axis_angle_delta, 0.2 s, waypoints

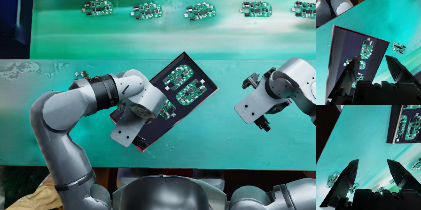R 224 -201 132, -11 13 -99, 77 64 0, 65. L 191 95 99, -9 31 -95, 52 82 22, 57. Camera 154 -2 849, 8 4 -100, 0 -100 -4

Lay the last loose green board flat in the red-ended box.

right position: 0.0 0.0 0.0; rotation: 0.11 -0.32 -0.94 0.1; gripper: 6.6
left position: 1.3 2.0 1.9; rotation: -0.17 0.14 0.97 11.9; gripper: 6.6
